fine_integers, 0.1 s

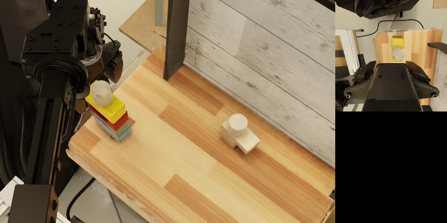R 226 172 187, 0 1 -100, 100 -6 0, 51. Camera 58 -83 770, 32 25 -91, 62 -78 0
22567,17215,18733,-22809,-21448,-138,5088

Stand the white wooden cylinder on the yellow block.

22350,17035,18931,-22887,-21378,-163,5140
